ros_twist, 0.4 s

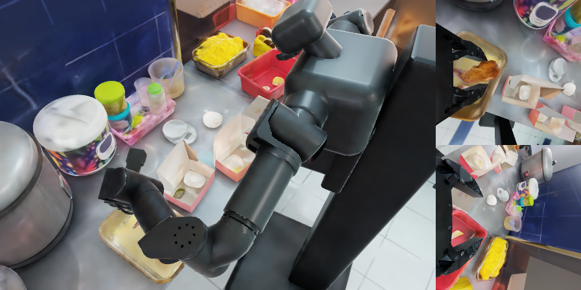R 273 -442 302, 77 32 -56, 39 -92 2, 103. L 388 348 161, 10 -32 -94, -95 -30 0, 63. Camera -77 706 1132, 30 -55 -78, -88 -47 0

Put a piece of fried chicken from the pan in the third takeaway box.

right_twist: {linear: {x: 0.000, y: 0.000, z: 0.000}, angular: {x: 0.00, y: 0.00, z: 0.00}}
right_gripper: {position: 0.103}
left_twist: {linear: {x: -0.048, y: -0.134, z: 0.124}, angular: {x: -0.01, y: -0.01, z: -0.01}}
left_gripper: {position: 0.058}
